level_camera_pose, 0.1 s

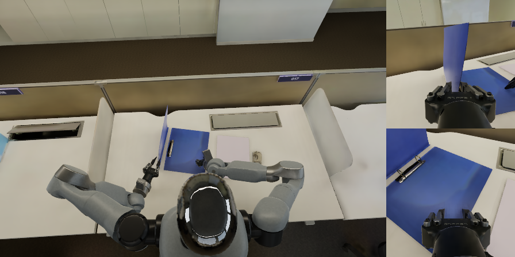R 41 1331 590, -24 81 54, 91 0 41, 44. L -210 1223 542, 28 28 92, 95 7 -31, 22. Camera 1344, 0 85 52, 100 0 0
R510833398476581554591500541044 L448806386528528592595507469022

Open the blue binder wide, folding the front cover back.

R511834396477582553591500541044 L444806386529532590596491473022
